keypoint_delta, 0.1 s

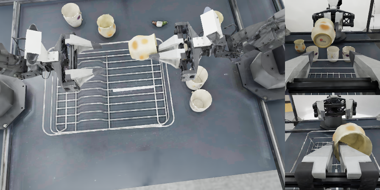R 20 556 305, -100 5 -8, -8 1 100, 6. L -123 561 294, 99 -1 11, 11 1 -99, 62. Camera 794, -1 94 33, 100 2 0

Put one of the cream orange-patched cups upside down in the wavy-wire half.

R490510492500488504501488492 L515503503500491500500491500
